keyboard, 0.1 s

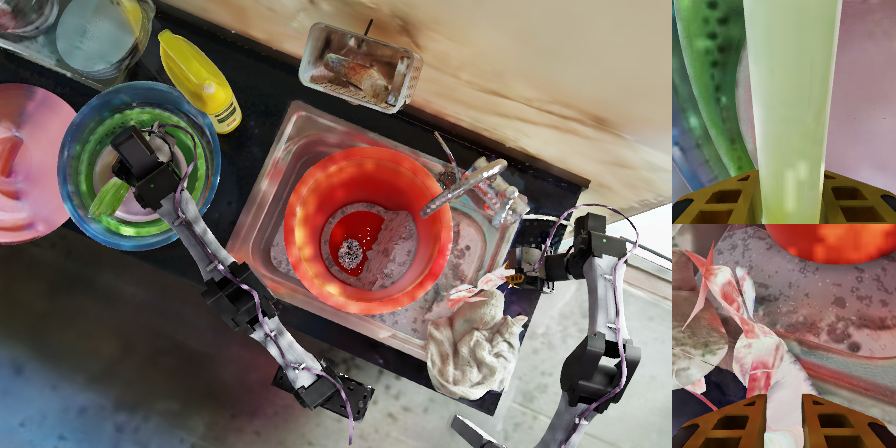R 376 1454 101, -76 65 -5, 3 12 99, 12. L -427 1375 313, -55 79 28, 68 61 -40, 21. Camera 1675, 0 99 14, 100 0 0

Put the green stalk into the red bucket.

R> d1 r12 s4 e2 x12 L> d5 r13 s5 x11
